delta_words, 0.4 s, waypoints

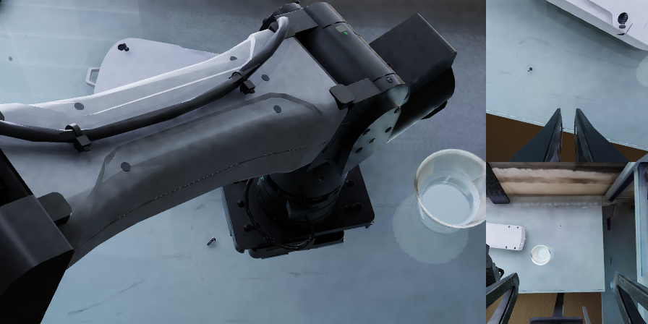R 292 411 263, 3 88 48, 100 0 -7, 98. L 50 659 230, -4 100 -3, 97 5 23, 16. Camera 719, 2 91 41, 100 -3 0

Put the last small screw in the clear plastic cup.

R right 0 open 1 L left 59 down 4 away 2 tipaway 1 cw 34 tipright 2 open 1
